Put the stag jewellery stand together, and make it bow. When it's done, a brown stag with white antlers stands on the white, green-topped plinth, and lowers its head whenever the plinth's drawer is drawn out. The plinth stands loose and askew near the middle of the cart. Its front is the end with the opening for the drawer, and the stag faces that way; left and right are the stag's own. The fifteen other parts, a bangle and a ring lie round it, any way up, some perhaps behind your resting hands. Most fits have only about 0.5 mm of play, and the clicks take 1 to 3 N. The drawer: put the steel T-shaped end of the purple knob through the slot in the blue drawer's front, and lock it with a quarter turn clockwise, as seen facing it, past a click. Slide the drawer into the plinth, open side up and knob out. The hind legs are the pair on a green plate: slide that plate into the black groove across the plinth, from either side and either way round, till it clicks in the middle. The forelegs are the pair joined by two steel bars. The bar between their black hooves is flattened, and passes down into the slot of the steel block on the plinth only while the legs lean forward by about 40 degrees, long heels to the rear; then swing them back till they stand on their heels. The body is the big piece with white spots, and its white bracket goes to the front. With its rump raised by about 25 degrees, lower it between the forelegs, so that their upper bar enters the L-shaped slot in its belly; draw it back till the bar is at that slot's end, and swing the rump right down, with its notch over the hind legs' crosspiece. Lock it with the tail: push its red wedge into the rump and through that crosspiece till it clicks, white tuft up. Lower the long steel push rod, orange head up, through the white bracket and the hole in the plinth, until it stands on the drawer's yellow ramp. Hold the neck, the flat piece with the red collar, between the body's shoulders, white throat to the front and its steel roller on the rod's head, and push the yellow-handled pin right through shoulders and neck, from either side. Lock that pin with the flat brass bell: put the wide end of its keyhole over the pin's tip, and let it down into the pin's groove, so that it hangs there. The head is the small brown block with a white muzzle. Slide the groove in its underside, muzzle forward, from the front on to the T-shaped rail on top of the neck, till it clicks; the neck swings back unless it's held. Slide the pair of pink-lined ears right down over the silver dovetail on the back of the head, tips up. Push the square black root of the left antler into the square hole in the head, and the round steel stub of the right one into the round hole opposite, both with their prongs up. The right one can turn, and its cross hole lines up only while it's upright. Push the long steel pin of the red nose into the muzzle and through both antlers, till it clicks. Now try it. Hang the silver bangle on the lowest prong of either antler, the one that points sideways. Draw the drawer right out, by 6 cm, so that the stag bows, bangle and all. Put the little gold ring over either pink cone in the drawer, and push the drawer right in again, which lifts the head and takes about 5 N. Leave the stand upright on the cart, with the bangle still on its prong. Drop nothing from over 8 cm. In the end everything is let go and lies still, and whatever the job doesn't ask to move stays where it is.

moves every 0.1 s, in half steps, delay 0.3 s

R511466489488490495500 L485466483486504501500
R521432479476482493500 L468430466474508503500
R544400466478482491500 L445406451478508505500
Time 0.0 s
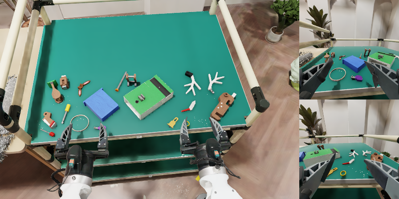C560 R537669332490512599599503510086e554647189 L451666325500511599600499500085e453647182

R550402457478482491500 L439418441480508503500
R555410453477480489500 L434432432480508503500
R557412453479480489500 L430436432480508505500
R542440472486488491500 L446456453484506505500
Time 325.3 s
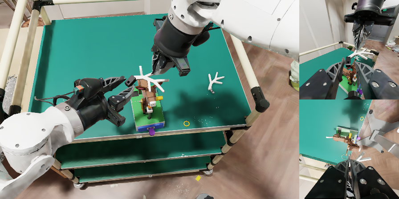C560 R502618337465594498535511407006e562545270 L486620332565530570573502432026e391603228

L504504508500500500473
L500502504500500500473
L498502502500500500486
L500502500500500500487
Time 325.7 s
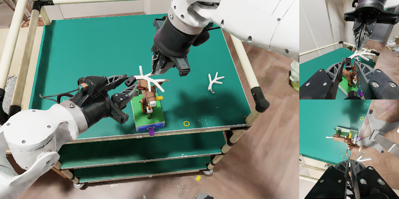C560 R502618337465594498535511407006e562545270 L488621333565530570573502432020e393604229

L500502500500500500487
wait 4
R500500500500500500514
R500500500500500500513
R500500500500498500509
hold
hold
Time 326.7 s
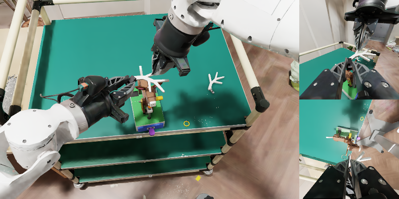C560 R502618337465594498535511407012e562545270 L488621334565530570573501432013e393604230

hold
R508478492498504504507
R519454487496508508507
R523442479491516516500 L500496500490502491490
R522446469487520523500 L500494500481504483490
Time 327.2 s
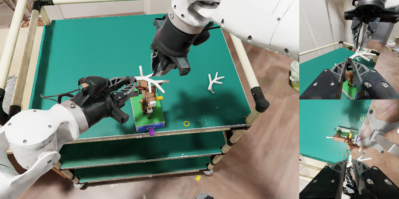C560 R502618337465594498535511407019e563545270 L488621333565530570573501432013e393604230

R524454463487522525500 L500494502477504479490
R522460465489524525500 L504498500473504477490
R518468465487522525500 L506502498473504477490
R516474467487522525500 L504504498473506477490
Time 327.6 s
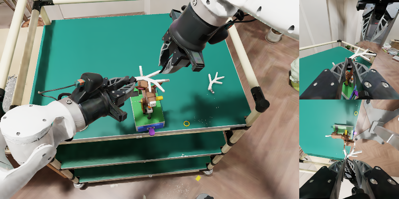C560 R507608332453588496522508403024e573542266 L488621333569531566571489431013e393604230

R514482471487522525500 L506510496471506476490
R514486471487522527500 L506512496471504476490
R511494473487522527500 L508514494471506476490
R509498474487522525500 L506514494471506476490
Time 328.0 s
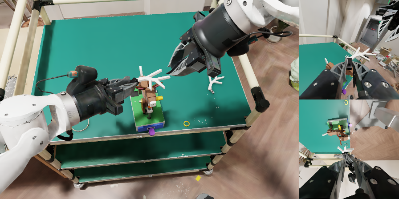C560 R510601326437578498504501400024e587543258 L489621332576531556564464433013e394605231

R505506478487522525500 L506514496473504477490
R503510480487522525500 L506516494473504475490e516524503
R501518482485522525500 L508516494471504474490e518526505
R501522486485520525500 L508516496471504476490
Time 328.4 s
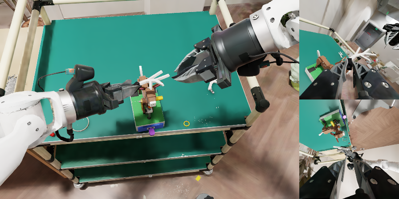C560 R512600322423564504488491401024e600548252 L491624331584528547553440440013e396608233

R498528492485520525500 L506512496471506476490
R496532496485522525500 L504512496471506476490
R492538498485522525500 L504512498471504476490
R490542501487522525500 L504510498471504474490
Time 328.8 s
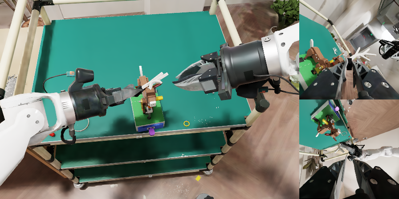C560 R513603320414549511475478406024e608556246 L493627329590522538539421453013e399612234

R486546505485522525500 L502506498475504477490
R483548509485522525500 L502506500477504481490
R483550513485522525500 L502504500487504489490
R483546515487518521500 Le496486508
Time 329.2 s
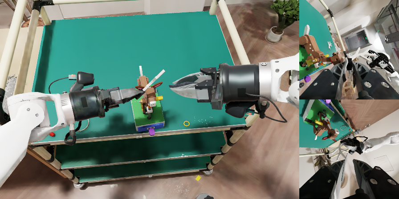C560 R511609321409533523465463414024e612563244 L493628329594513531522408469013e402614236

R483538509489512513500 Le490480505
R487528511491510512500
R489520513495508510500e495522512
R491520512496508508500
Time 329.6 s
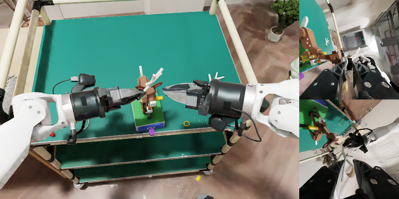C560 R507617324408521533461450423024e611569247 L494628328596508528515404476013e403614237

R493514510496506506500
R494512508498504506500
R495510510498506506500 Le492482504
R496514508496506506500 Le490480505
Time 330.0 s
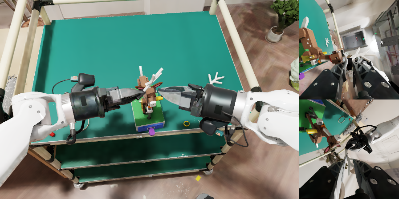C560 R505622327409516538460444428024e610572249 L494628329596508528516404476013e403613238

R494512508498504506500
R496506506
hold
hold
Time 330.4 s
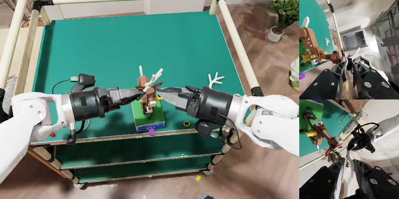C560 R504624328410513541460441430024e609574251 L494629329596509528516404476013e402611238

hold
hold
hold
hold
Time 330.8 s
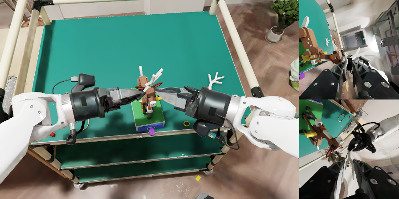C560 R504624329410513541460440431024e608574252 L494629328596509528516404476013e402611238

hold
R488502505500502498500
R479504509
R480502507
R486504507
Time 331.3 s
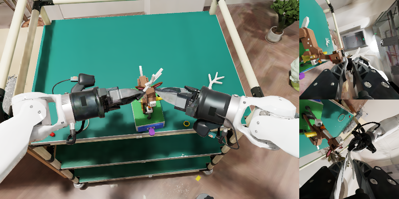C560 R503624329410513542459440431024e608575252 L494629329596509528516404476013e402611238

R486502507
R486502507
R492502506
R494502506
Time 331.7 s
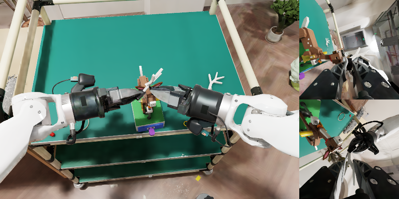C560 R499625331410513542459441431024e606575255 L494629329596509528516404476013e402611238

R490502507
R488502505
R494502504500500498477
R500502502500500498477
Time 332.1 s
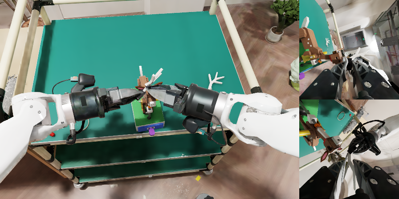C560 R497625332410513542459441431024e604575257 L494629329596509528516404476013e402611238

R502500500500500500490
R500500500500500500492
R500500500500500500492
R500500500500500500492
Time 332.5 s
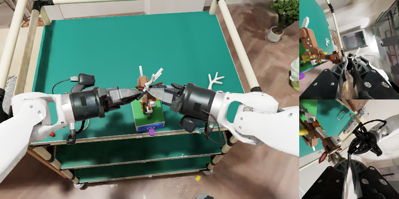C560 R496625332410513542459441431009e603575258 L494629329596508528516404476013e402611238

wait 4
L500500500500500500514
L500500500500500500513
L500500500500500500510
hold
hold
hold
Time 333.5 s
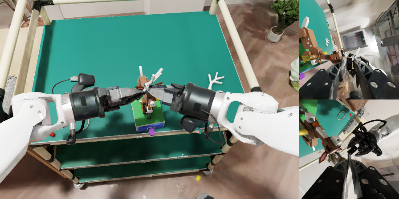C560 R496625332410513542459441431009e603575258 L494629329596508528516404476025e401610238

L480498495502500502494
L462496490504502504494
R519496479496508500492 L472496492513506515500
R538492460490516499492 L494494498521512523500
R553498453486522499492 L504490500523514521500
R558504459486524497492 L504494502521512519500
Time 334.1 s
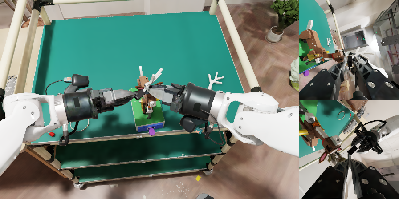C560 R497625332411514543458440432009e604575256 L489629327596511527519405474020e400609237

R546506468490520497492 L506498500513508515500e497472516
R543514484488522499492 L506498502515510517500e499466520
R554526497484528499492 L504502500521514525500
R536518498490518499492 L504498502515508515500
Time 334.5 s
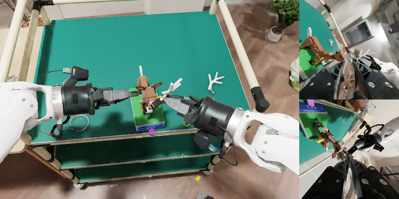C560 R508626325419520556446436445009e614574244 L489628327595522522530414458020e399605240

R521520513490518497492 L508498502515508513490
R526530531486528497492 L508508500519512521490
R506530544484530497492e480506539 L512500503523514523494
R481524551484528497492e467504560 L510502503521514523500e505466520
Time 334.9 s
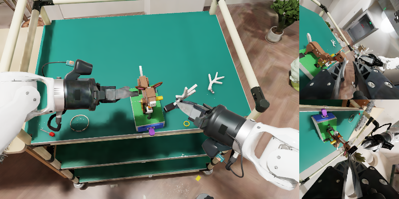C560 R517630325430526566438433460009e617575238 L489629328593532519537424447018e399600243

R478510537490516497492 L510500499513510515500e503470516
R479504525494510498492 L508502500515510517500
R478504529494510500492 L510508501521514523500
R481500517 L512500499513510515500
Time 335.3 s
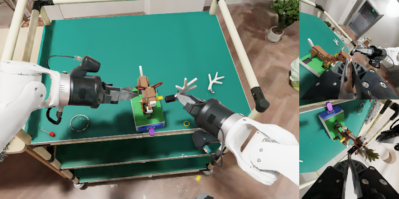C560 R517636334445535576430431481009e613576246 L490630329588544517543439434010e400596246

R496498506 L512502499513510513490
L510510503521514521490
L514508501523516525500
L514506501523516525500
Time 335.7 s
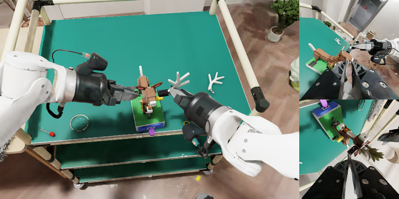C560 R514636338449538577429431487009e609575252 L491631329583553517545452425005e401592248

L512508503525516525500
L514508503525516525500
L514508501523514525500
L514508501523514525500
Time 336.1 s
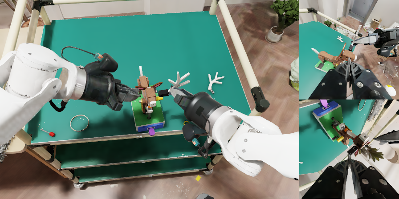C560 R514636338449538577429431487009e609575252 L492634330574565518544474414000e403588251

L512508501523516525500
L512508501523516525500
L510508501523516525500
L510506501523516525500
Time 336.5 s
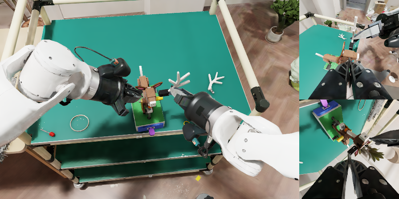C560 R514636338449538577429431487009e609575252 L493636331563574524538497408000e405585253

L510506501523516525500
L510506499525516525500
L508504496513510515500
L508500494
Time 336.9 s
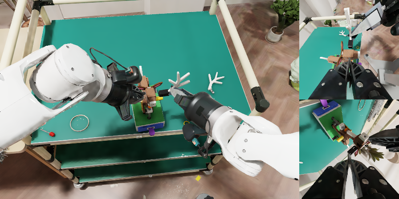C560 R514636338449538577429431487009e609575252 L494638333551580531527519406000e406581255

L504500498
hold
hold
R496500500 L506506500500500500500
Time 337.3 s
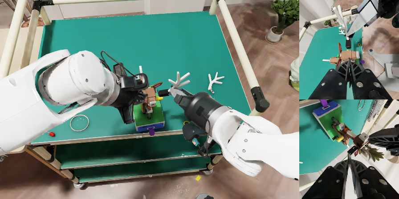C560 R514636338449538577429431487009e609575252 L495638332546582535520529406000e407579256

R492500500 L508510502500498498500
R488500499500498500492 L508514502
R488500499 L508512502
R488500501500498498492 L510510505
R494500502 L506508504
L504504500
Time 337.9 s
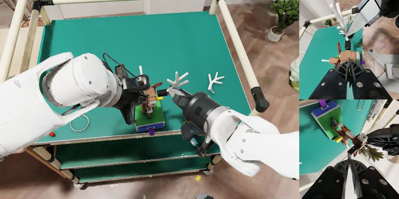C560 R513636338449538577429431487009e608575252 L496640333546582535521528406000e408580256

hold
hold
hold
hold
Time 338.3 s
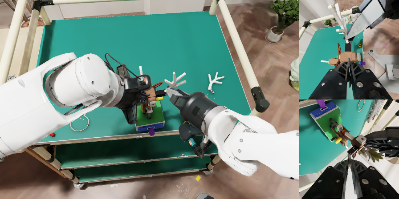C560 R512636338448539577429431487009e607575253 L497641333546581535521528406000e409581257

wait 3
R498502500
hold
hold
R500502502498500500492
R496502500
R490500499
R488498497
R486500497
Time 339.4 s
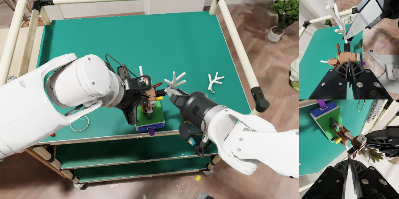C560 R511636338449539576428431487009e607575253 L497641333546581535521528406000e409581257

R490500497
R494500498
hold
hold
